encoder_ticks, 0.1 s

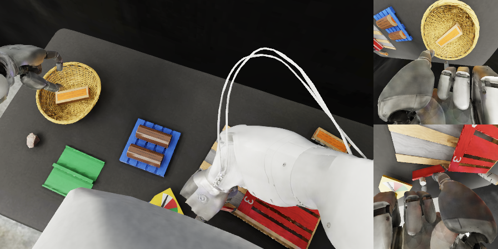R joints 117 3 -66 87 -131 -43 36, 300 -40 82, 13 -12 -98, 71 -68 17, 30, tips -45 -77 195, -43 -117 194, -21 -78 98, -2 -81 93, 17 -87 81. L joints 39 -74 42 85 -91 12 -11, 462 441 137, 7 -23 -97, 86 51 -6, 46, tips -49 72 198, -47 127 196, -19 78 100, 0 81 94, 19 84 83. Camera 197 -11 842, 34 12 -93, 34 -94 0
3383,2083,1303,3040,554,1555,2454,30,-45,-77,195,-43,-117,194,-21,-78,98,-2,-81,93,17,-87,81,2488,1209,2523,3011,1012,2188,1918,46,-49,72,198,-47,127,196,-19,78,100,0,81,94,19,84,83

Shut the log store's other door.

3381,2073,1301,3031,596,1578,2450,30,-45,-77,195,-43,-117,194,-21,-78,98,-2,-81,93,17,-87,81,2488,1209,2523,3011,1012,2188,1918,48,-49,73,197,-47,126,196,-19,78,100,0,81,94,19,84,83
